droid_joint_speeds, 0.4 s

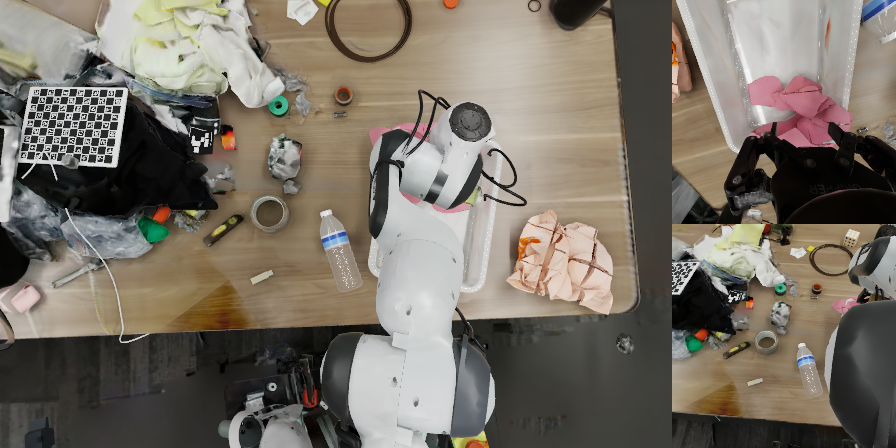R joints 5 39 -22 -101 21 138 -8, 642 -173 136, 2 0 -100, 32 95 1, 87. Camera 404 61 1352, 10 -1 -100, -9 -100 0

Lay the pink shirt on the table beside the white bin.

[0.01, 0.02, 0.00, 0.03, 0.00, -0.01, 0.02, 0.00]
